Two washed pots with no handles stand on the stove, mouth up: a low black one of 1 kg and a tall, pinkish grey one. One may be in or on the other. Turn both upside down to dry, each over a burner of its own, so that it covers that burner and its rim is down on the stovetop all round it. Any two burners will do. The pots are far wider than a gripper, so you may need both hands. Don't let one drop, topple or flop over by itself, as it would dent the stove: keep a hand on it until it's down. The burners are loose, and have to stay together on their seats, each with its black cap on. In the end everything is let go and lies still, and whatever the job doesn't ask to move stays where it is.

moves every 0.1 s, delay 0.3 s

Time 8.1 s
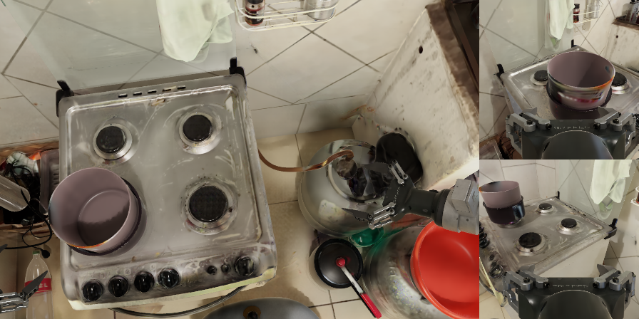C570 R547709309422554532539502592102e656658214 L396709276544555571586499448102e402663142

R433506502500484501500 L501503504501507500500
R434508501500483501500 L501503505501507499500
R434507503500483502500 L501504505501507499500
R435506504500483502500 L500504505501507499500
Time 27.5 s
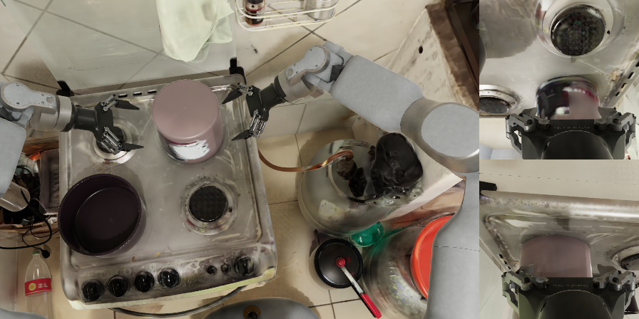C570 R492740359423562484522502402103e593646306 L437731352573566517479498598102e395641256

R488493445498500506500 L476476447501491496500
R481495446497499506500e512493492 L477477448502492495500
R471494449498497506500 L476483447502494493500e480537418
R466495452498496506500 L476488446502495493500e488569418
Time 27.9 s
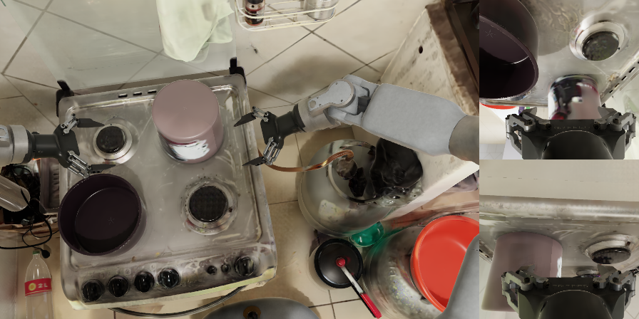C570 R494737339418556486519502402103e607640300 L424718332571564530463497593102e381637226

R457494457498495506500 L472498449503496492500
R452494461497494506500 L470500453505497491500
R447493470497494506500 L465513458504498492500e515560463
R444494479498494505500 L462522462504499492500e512533477
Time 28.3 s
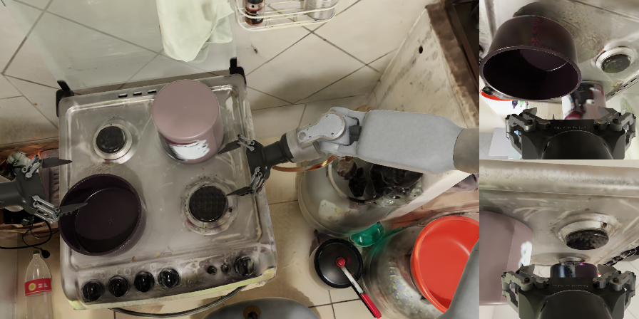C570 R481735321415548481523502403103e606640301 L412715308574557537456499590102e376656195

R447496488499494504500 L466531470503499493500
R451497493499496503500 L471535475501499495500
R463499497499498502500 L480530482500500497500e494477506
R472500497499498501500 L486525486e494479509
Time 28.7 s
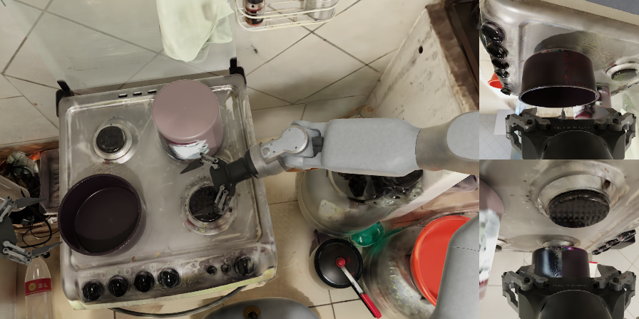C570 R459732311414542472532500405103e593644306 L400722292579546540456498590102e380673182

R487502500 L493515493
R495501500 L497507497
hold
hold
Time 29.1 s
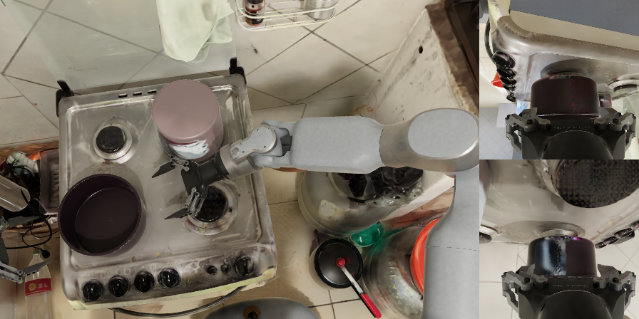C570 R448732309414540469534500406103e584648308 L394732286581544540456500590102e379668183

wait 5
R492504498 L508505503499501502500
R485508495500501499500 L515509506498502505500
R479511492500501498500 L523510507497503507500
R476512492 L525510510497503507500
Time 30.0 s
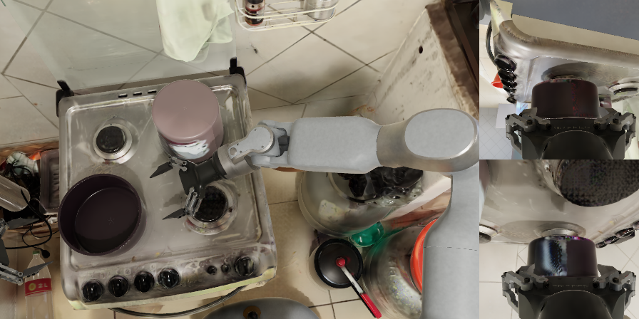C570 R447733309414540469534500406103e581649309 L394733287580545540455499589102e379667183

R479511494501500499500 L523508508498502505500e496485508
R483510495 L519509505498502503500e497485508
R488504497 L515505502
R492500497 L511500502
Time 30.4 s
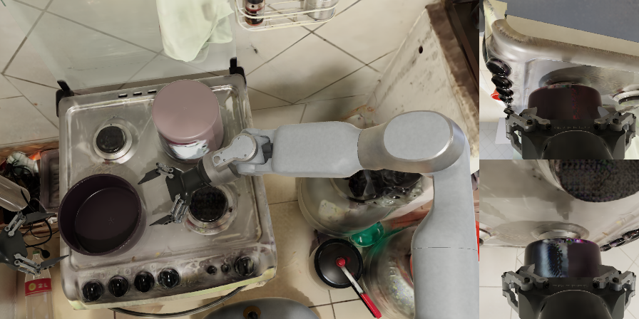C570 R438737306414542470533499406103e575651309 L402738291576555536457499590102e378665184

R494498497e501506500 L508497502
R494497495499500501500e502507500 L507497502501501499500
R494495493 L508495502e499495503
R493494491499499502500 L509494501
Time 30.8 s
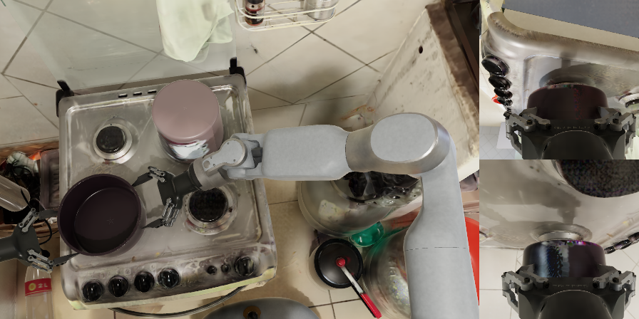C570 R435739305415543471532500405103e571653310 L406739291576556534458500591102e377662186

R492492490499498502500 L511494501501503499500
R491491489499498503500 L513493501502503498500
R491492489499498503500 L513493501502503498500
R491492488499498503500 L513493500501503498500
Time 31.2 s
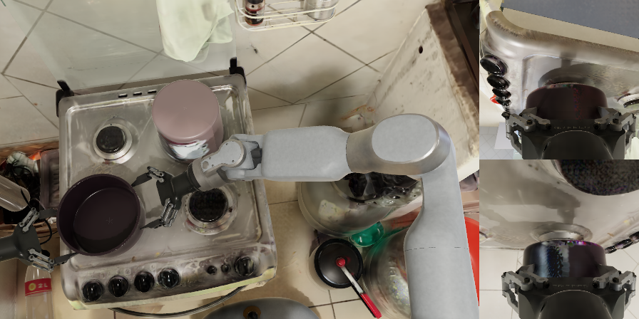C570 R434739305414543471532499405103e572654310 L406739292575556535458500591102e377661186

R491492488499498502500 L513493500501503498500
R491491488500498502500 L513493500501503498500
R491491488500498502500 L513493499501503498500
R492492488499497503500 L513493499501503498500
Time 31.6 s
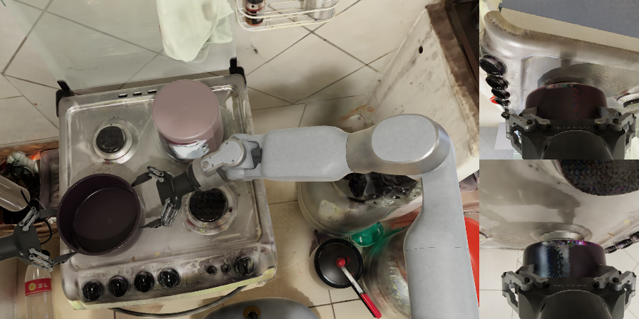C570 R434739305414542471532499405103e572654310 L406739292575556535458499591102e377661187

R492492488499497503500 L513493499501503498500
R491492488499498502500 L513493499501503498500
R491492488500498502500 L513493499501503498500
R490485488500499503500 L514487500502502498500
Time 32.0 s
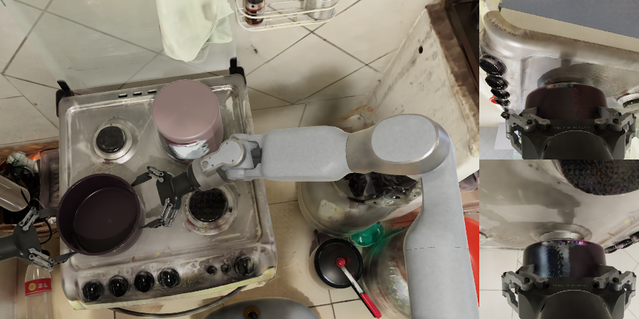C570 R434739305414542471532499405103e572654310 L406739292575556536458499591102e377661186

R488478487500500504500 L515481501502501498500
R492473490498499504500 L520475503502502496500
R496468494497499505500 L523470507502502494500
R499469495496499505500 L525472507502502492500
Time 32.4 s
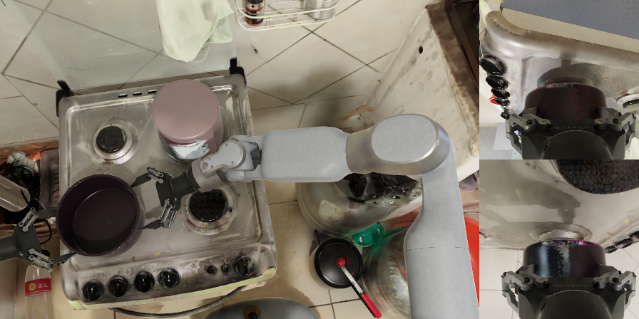C570 R434738304414543472531499405103e573654310 L406739291574557536456500590102e377662185

R500473494495498505500 L526477506501502491500
R500475494496498505500 L526480505501502492500
R500475494496498505500 L525480505501502492500
R500475494495497506500 L526481504500502491500e498491508
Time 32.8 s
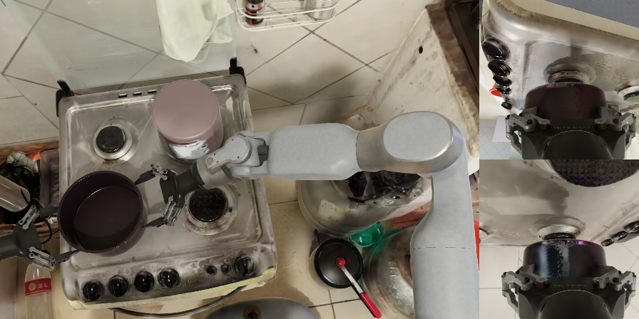C570 R438734305414541470530494405103e577652309 L410733293578551536456504589102e378663184

R498477494495498506500 L524483504500502493500e498490508
R498477494495498506500 L523483503500502493500
R500477493494498505500 L525482503500502492500
R498478493495498505500 L523484503500502493500
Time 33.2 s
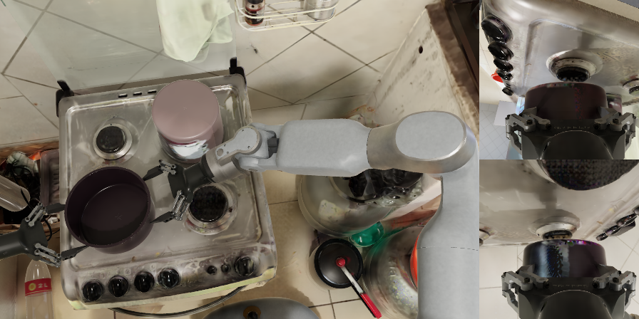C570 R442731307413538467531489406103e581652309 L414730294581545536455510589102e377661186

R498479493495498505500 L523485502499502493500
R500479493494498505500 L524483502499502491500
R498481493495498505500 L522484502500502493500
R498480493495498505500 L521486501499502493500
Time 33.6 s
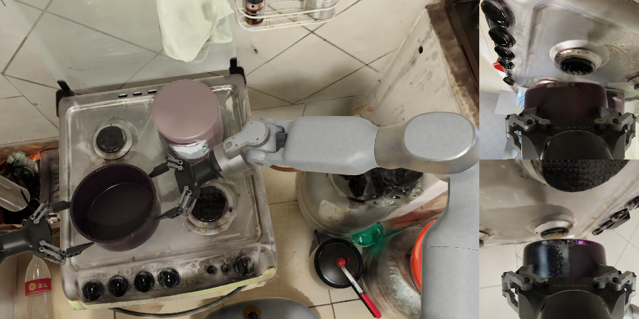C570 R446728308413534465531483407103e584653309 L418728295584540537454516588102e377660188

R501479493493498505500e501494500 L524484501498502491500
R497481492496498504500e498492500 L520486500499502494500
R498483492496498504500 L520486499499502494500
R500481492494498504500 L523483500499501491500
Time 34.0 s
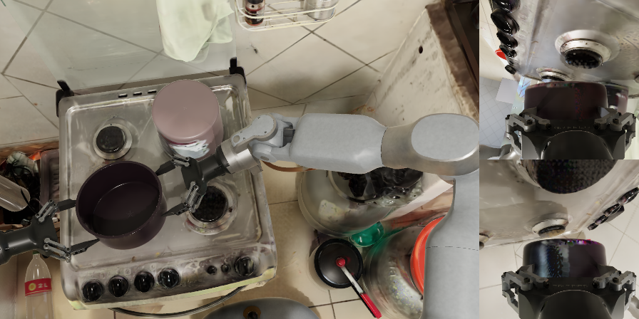C570 R450726309412529462531475408103e587653308 L422725296587533537455523586102e376658189

R502481493492499504500 L525483500498501490500
R502481493492499504500 L524484499497501491500
R501480493492499504500e500495500 L523484499497501491500
R500480494492499504500e498493500 L522483499497501491500
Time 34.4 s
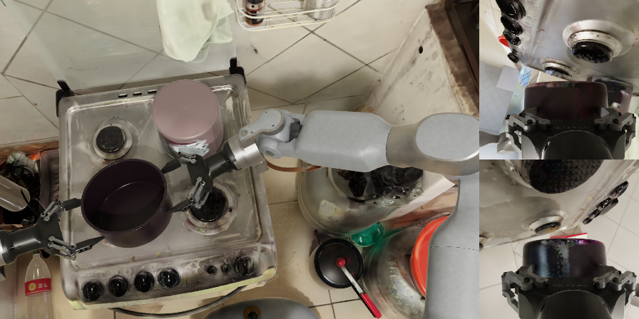C570 R453724310412526460531468410103e589653308 L426723297589526538455530584102e376658190

R501482493493499504500 L522484498496501491500
R501483492492499503500 L522484498496501491500
R501483492492499503500 L521484497497501491500
R500483492492499504500 L521484497497501491500
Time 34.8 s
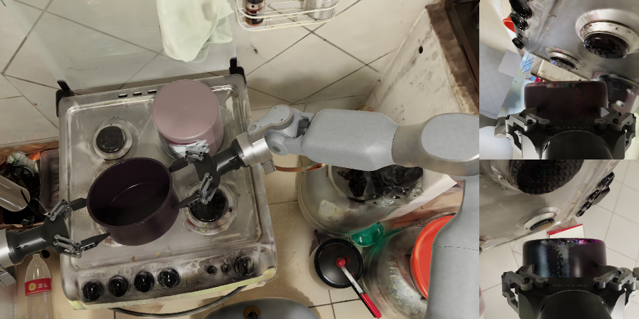C570 R456721310411521459530460414103e591652307 L429721297589520540455539581102e376657191

R499482492491500504500e498495500 L521485496496501492500
R499482491491500503500e497492501 L521485496496501492500
R499484490493499502500 L520483496497500491500
R499484490492499502500 L519482496496500491500
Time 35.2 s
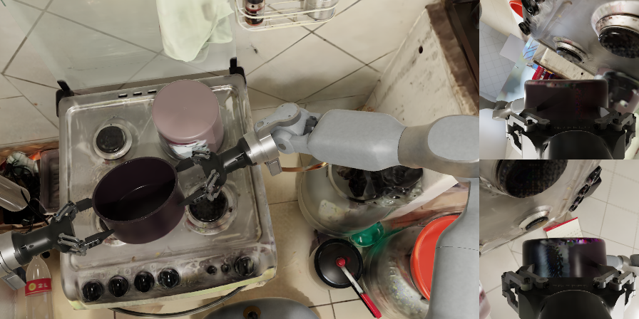C570 R460718311410514459528448419103e593653307 L433718298590513542457550575102e376658190

R500485490492499502500 L519483495496501491500
R500485490492500503500 L519482496497501492500
R499485490491500503500 L519483495496500492500
R499485490491500502500e499493500 L519483495496500491500
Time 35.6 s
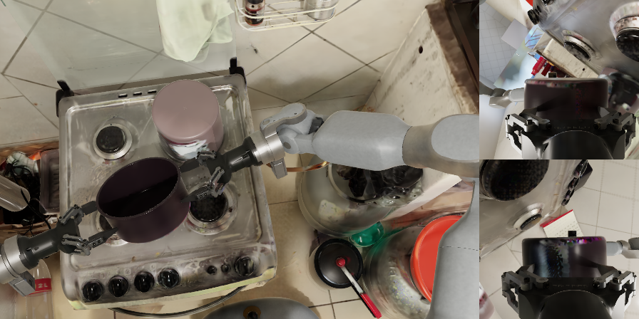C570 R462716311409511460526440425103e595651306 L436716298589507546459559569102e377659187

R498484490491500502500e498490500 L518482496497500491500e501501495
R499486488492500502500 L519483495496501492500
R499486488492500502500 L519482495496501492500
R499486488492500501500 L518481496496500492500
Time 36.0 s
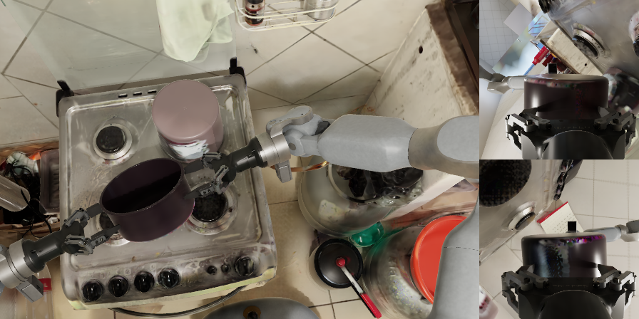C570 R464713311408506462523431432103e597651306 L438714297587503550462568563102e378661184

R499486488491500501500 L518482495496500492500
R499485488490501501500 L519481496496500492500
R500485488489502501500e503492498 L519481496494500491500
R500485487489502501500e504491498 L519481495494499491500
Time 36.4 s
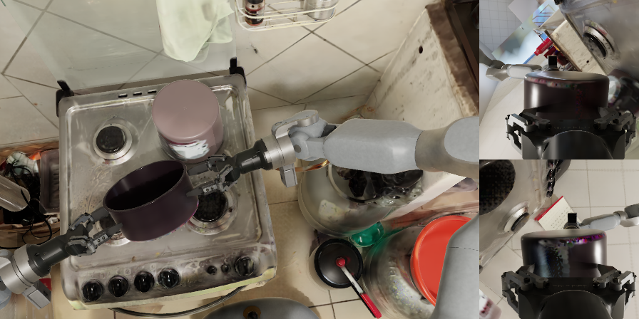C570 R467712311406503465520423440103e600650305 L440712297585500553466577554102e379662180

R502486486488501500500 L520481494493498491500
R502485486486502500500 L522481494491498490500
R503484487485504500500 L523480495490498489500
R503484486484505499500 L524480495489498489500
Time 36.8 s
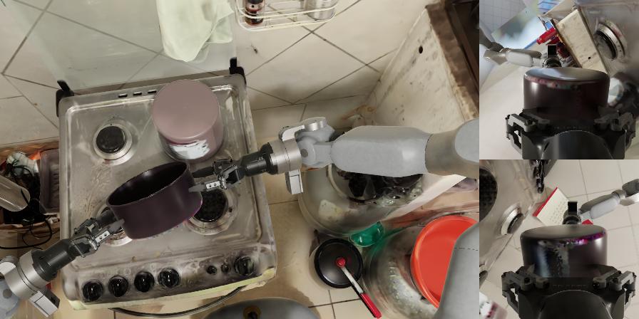C570 R469710311404500472514413452103e604648303 L443710297580498559471586542102e382664173

R503485485484505498500 L525481495488497489500
R503486484484506498500 L526482494488497489500
R503488484484506498500 L527484494488498490500e505492488
R503489483484505497500 L527484494488499491500e503488492
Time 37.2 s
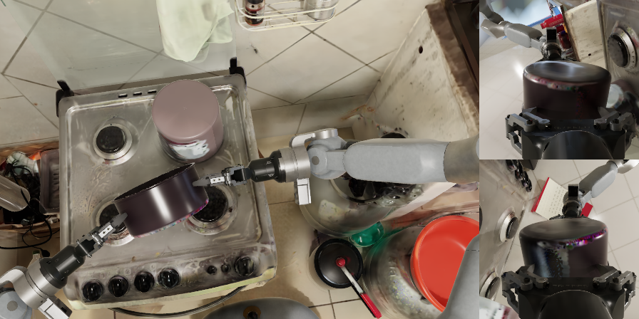C570 R472708311401500483504404472103e611646299 L446708297573499568481596522102e385665165

R503489484484505497500 L528485494487499491500
R503490484484505497500 L529486494487499491500
R502492484484505496500 L529487494487500492500
R500492483484505495500 L528488496487500492500
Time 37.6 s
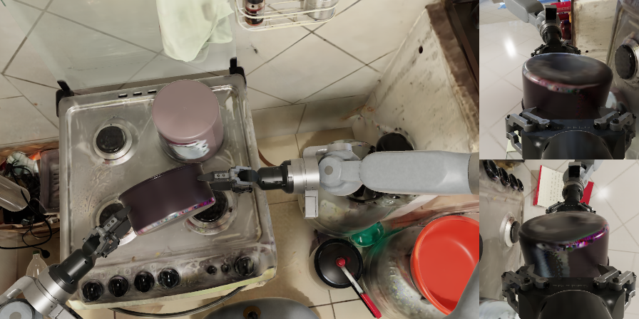C570 R476708311400506497494400495103e618643295 L449707298566506575492600499102e388663160

R500493483484504495500 L528489496486501493500
R500494483484503495500 L530490496486502493500
R499495484485502495500 L530491496486502493500
R498496484484501495500 L529492496485502493500
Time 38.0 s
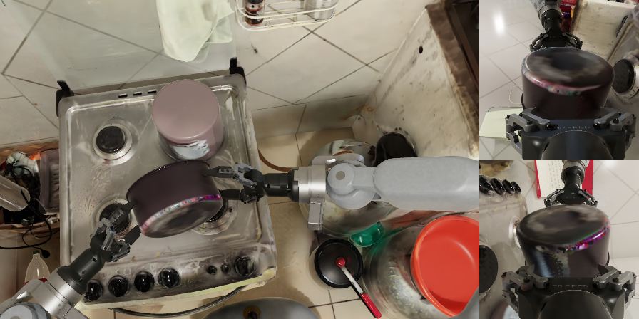C570 R480710311402518508484403520103e623638291 L452709298562519576502597475102e389660158

R497497485483500495500 L529493496485503493500
R497498486484499495500e500492498 L529493496486503492500e492504515
R495499487484498495500e497493500 L528495496485503492500e492506517
R495498490483498495500 L527493498485504492500
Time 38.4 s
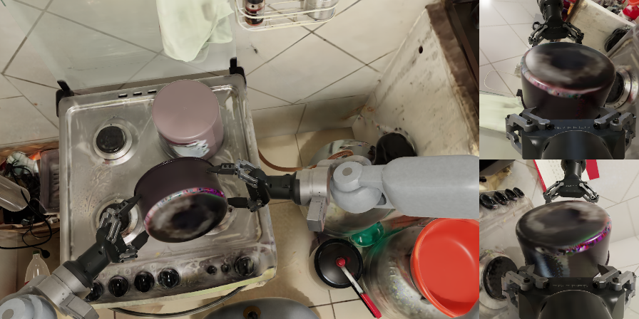C570 R483714311406533510475414545103e624634288 L454713299560534573512586451102e387658161

R493498491484498495500 L525493500486504492500
R492498491484497496500 L523495501486503492500
R491499491483496497500 L521497501486503492500
R490498493484496497500 L519496503487503492500
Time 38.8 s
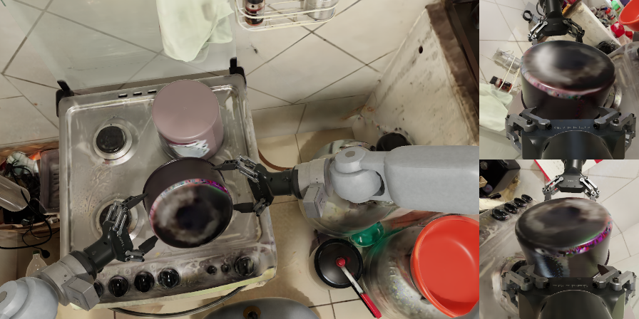C570 R486719311412547503466432565103e622631289 L457718299562547563520568430102e383658168

R489493492490497500500 L517492502493503494500
R489494493491497500500e491503508 L516492503494503494500
R489499492486496498500 L517497502489503492500
R488497493489497500500 L515495504492503494500
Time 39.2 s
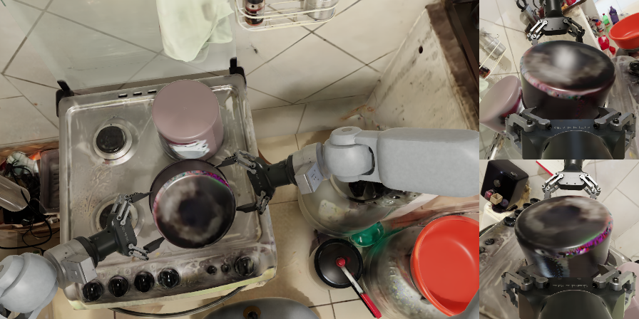C570 R487724312417554492461451578103e617629292 L458723300565554553526550417102e379657179

R488497493490497500500 L514496503493503494500
R488500492487497499500 L515498503490502493500
R487500494489497499500 L514498504491502494500
R487499494491497500500 L514498504494502494500
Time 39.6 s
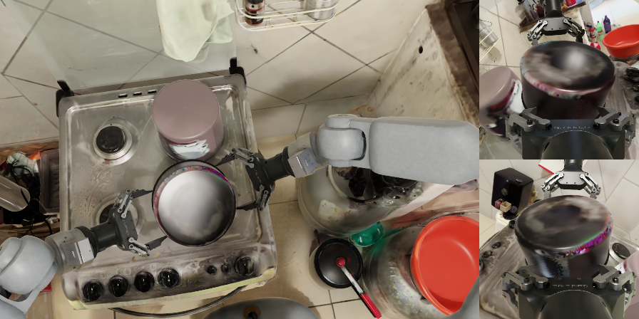C570 R488728312421558482458468585103e613630295 L459726300569557543529533410102e377656187

R487498493491497501500 L514497504495502494500
R486499492492498501500 L514497503495502494500
R486498493493498501500 L513496504495502495500
R486496493493497501500 L513495504496502495500
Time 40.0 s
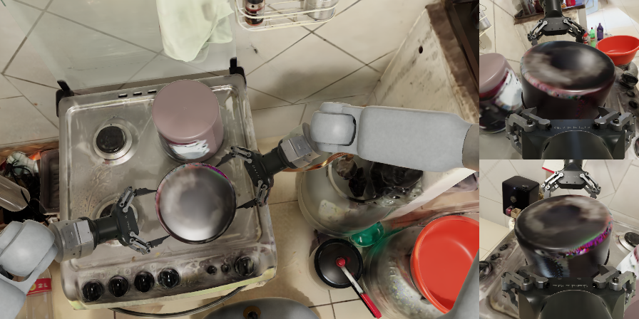C570 R488732313424560473455483588103e607633299 L460731301572559536531518407102e375655195

R485492493496497502500 L513492504499502496500
R485492491497498503500 L513492503500502496500
R486493490497498503500 L515492502500502496500
R485494490497498503500 L515493502500502496500
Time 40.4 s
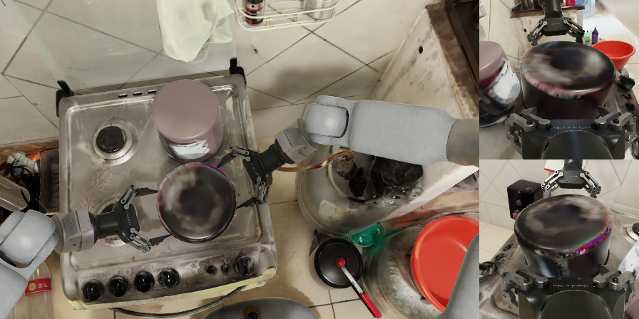C570 R488735314427560468455491589103e604635301 L459734302574560531532510406102e375654200

R485493491497498504500 L514492503501502496500
R485493491498498504500 L514491503501502496500
R485492491498498504500 L515491503501502496500
R485491491498498503500 L515491503501501496500
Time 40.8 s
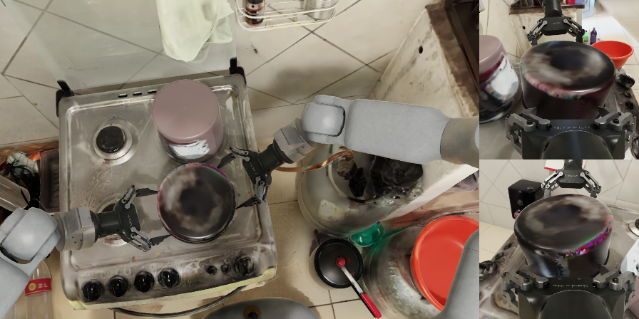C570 R488738314428560467455495589103e602637302 L460736302575560529532506405102e375654203

R484491491497498503500 L515491503501501495500
R484491491497498504500e496507503 L515490504501502495500
R484492491497498504500e497508503 L514490504501502496500
R485491492498498504500 L515489504501502496500
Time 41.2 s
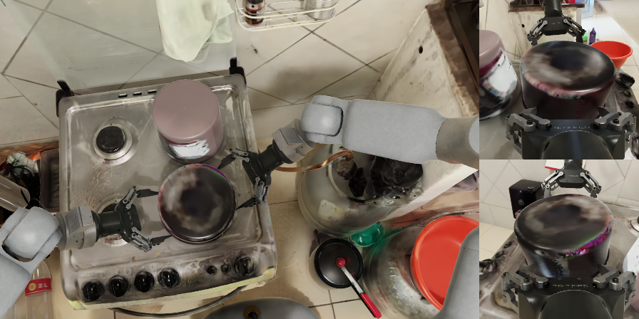C570 R488739314428561465454497589103e601639303 L460738302575560528532504405102e375654205

R485491492498498504500 L515489504502502496500
R484492491498498504500 L515490504501502496500
R484491491498498504500 L515490504501502496500e501495510
R484489491498498504500 L515488504502502496500
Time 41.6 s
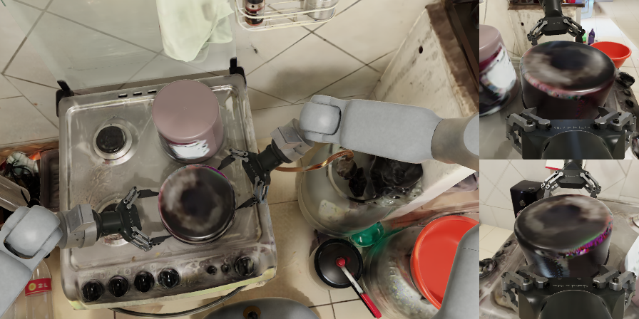C570 R488741314429560464454499589103e601641303 L460740302576560527532502405102e375654207

R484487491499498504500 L515486504503501496500
R484486491499498504500 L515485504503502496500
R484486491499498504500 L515484504503502496500
R484486491499498504500 L515484504503502496500
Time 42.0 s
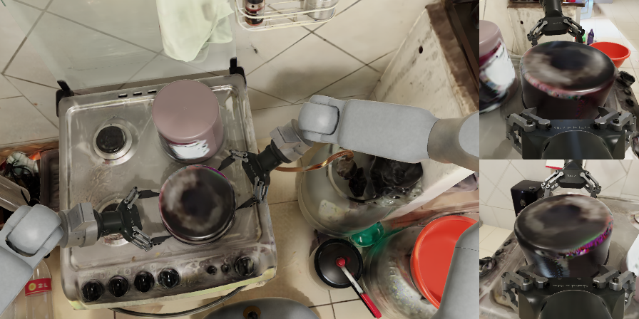C570 R488743314429560463454500589103e600642304 L460742302576560526532500405102e375653209

R484486491499498504500 L515484504503502496500
R485486491499498504500 L515484504503502496500
R485486490499498504500 L516484504503502496500
R485486491499498505500 L516484504503502497500
R485486491499498505500 L516484504503502497500
R485486491499498504500 L516484504503502496500
R485486490499498504500 L515484504503502496500
R485486490499498504500 L515484504503502496500
R490487493499498504500 L520485506503502496500
R494488495499498504500 L525486508503502497500
R494488495499498505500 L525485508503502497500
R493490494499498505500 L523487506503502496500
R492493493499498504500 L523489506503502496500
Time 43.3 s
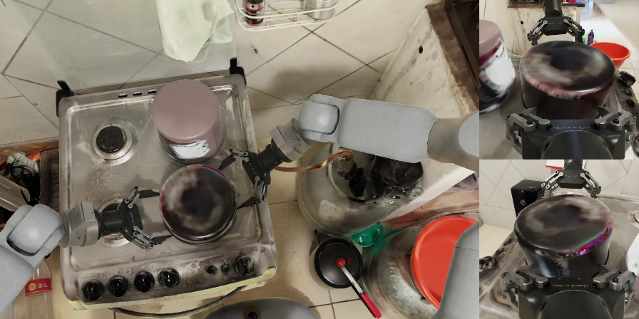C570 R490743315429560463454501589103e600642304 L461742304576560526532500405102e375653210

R492494493499498504500 L523490506503502496500
R490492493499498504500 L520488505503502496500
R488493492499498505500 L518488504503502496500
R487494492499498505500 L517489505503502496500
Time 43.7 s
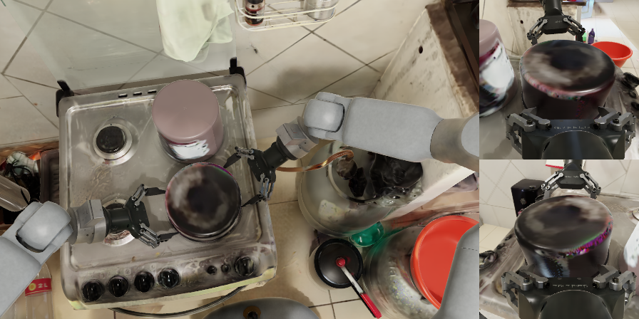C570 R492744317429560463454501589103e601643303 L464744305576560526532501405102e375653213

R487495491499499504500 L516491504503502496500
R487494491499499504500 L516490504503502496500
R486494491499498504500 L516489504503502496500e502494509
R486494492499498504500 L515489504503501496500e502494509
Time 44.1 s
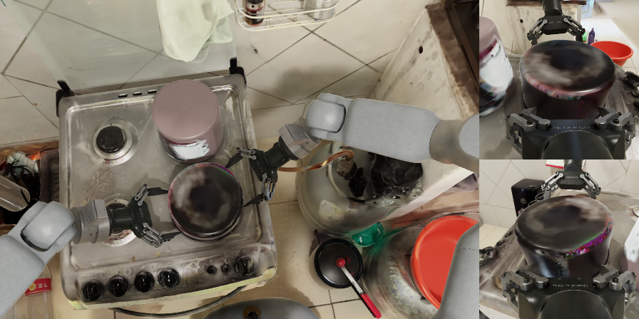C570 R493746317429560463454500589103e601644304 L464746305576560526532501405102e375653215

R486493493499498504500 L514488505503501496500
R486491493499498504500 L514486505503502496500
R487491493500499504500 L513486505503502496500
R488492493500499504500 L512487504503502497500
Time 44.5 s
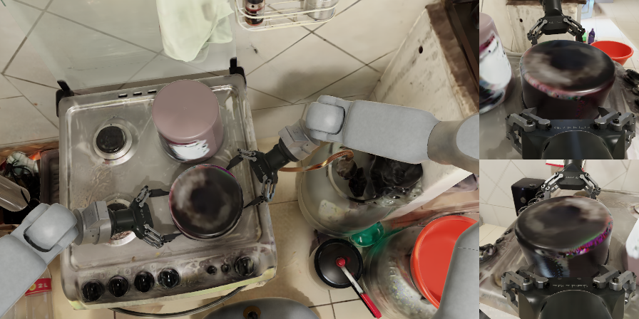C570 R493748316429560463454501589103e601645304 L465748305576559526532500405102e376652217

R490492493499498504500 L512488503503502497500
R490493493499498504500 L512488502503502497500
R491494493499499503500 L510489502503502497500
R491494494 L509490502502501497500
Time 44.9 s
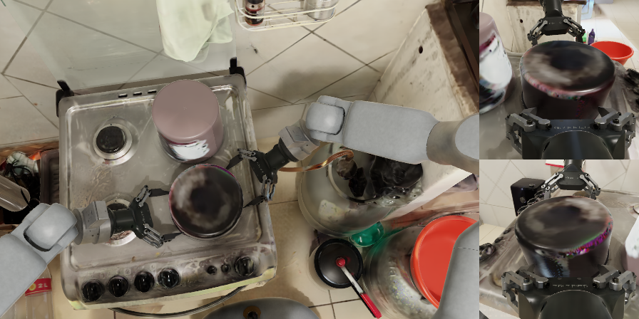C570 R493748317428559463454500589103e601646304 L464748305576559526532501405102e376652217

R492495494 L508491501502501497500
R493496494 L508492501502501497500
R493496494 L509493502502501498500
R493496494 L509492502502501498500
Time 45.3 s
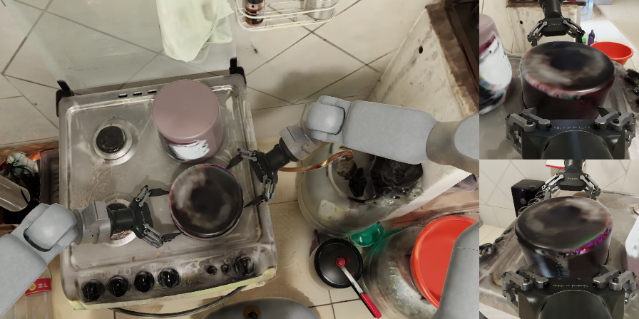C570 R493748317428558463454500589103e601646304 L464747305577558526532501405102e376652217

R492495495 L509491503502501498500
R491495494 L510491503502501498500
R490495494 L512491503502501498500
R490494494 L511491503502501498500
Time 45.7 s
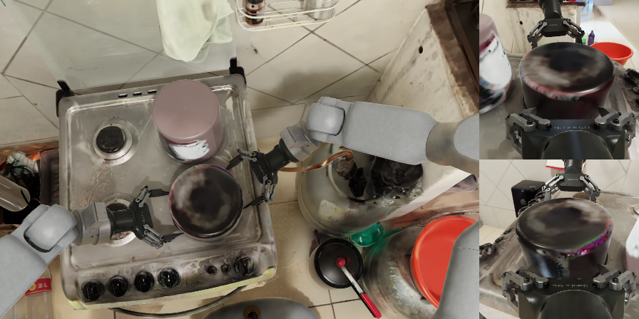C570 R493749317428558463454500589103e601647304 L464748305577558527532501405102e376652217

R490494493 L511490503502501498500
R491494493 L511490503502501497500
R491494493 L511490503502502497500
R490494493 L511489503502502498500
R490493493 L511489503502501498500
R491493493 L511489502502501498500
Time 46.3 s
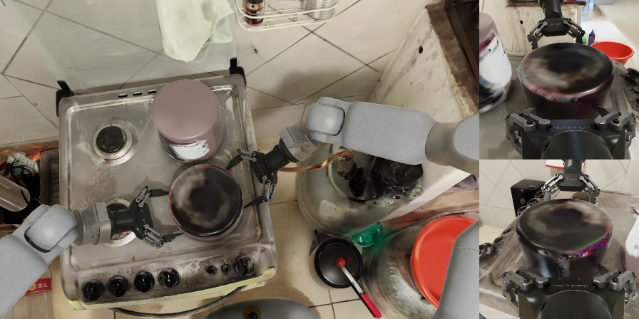C570 R493749317428558463455500589103e601647304 L464748305577558527532501405102e376652218

R491493493 L511489502502501497500
R496496497500499501500 L506493501502501498500
R501499501500500500500 L501497500501501499500
R506496503500501499500 L496493498500499500500
